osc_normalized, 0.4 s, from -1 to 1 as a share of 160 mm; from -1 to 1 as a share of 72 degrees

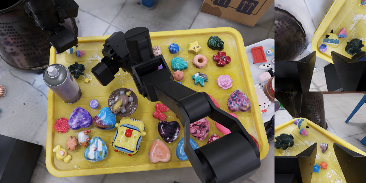R 382 55 42, 44 73 -52, 86 -51 2, 35. L 366 211 54, -14 0 -99, -60 -79 8, 34. Camera 70 -109 679, 31 8 -95, 24 -97 0

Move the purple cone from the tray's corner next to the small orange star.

[0.003, -0.001, -0.002, 0.001, 0.007, -0.005, 0.17, -0.045, 0.007, -0.109, 0.003, 0.007, -0.006, 0.21]
